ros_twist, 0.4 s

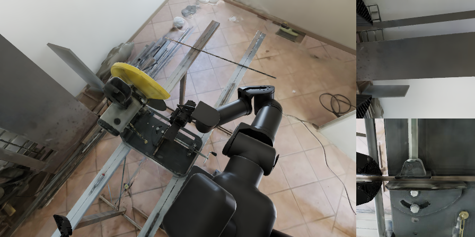R 332 -296 82, 28 0 -96, 96 2 28, 8. L 482 323 292, 93 -28 -24, -29 -96 -1, 105. Camera 134 -17 1025, 19 -31 -93, -85 -53 0

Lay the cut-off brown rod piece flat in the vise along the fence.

right_twist: {linear: {x: 0.001, y: 0.000, z: -0.008}, angular: {x: 0.00, y: 0.00, z: -0.01}}
right_gripper: {position: 0.020}
left_twist: {linear: {x: 0.000, y: 0.000, z: 0.000}, angular: {x: 0.00, y: 0.00, z: 0.00}}
left_gripper: {position: 0.105}
